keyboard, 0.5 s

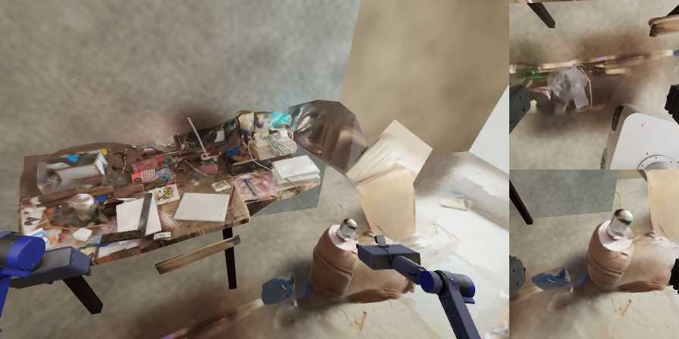R 415 727 544, -2 59 81, 100 -2 4, 82. L -488 600 355, -11 93 36, 96 1 27, 82. Base. Head 0 36. Camera 741, 0 58 81, 100 0 0

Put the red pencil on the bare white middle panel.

B 24 -10 -1.2
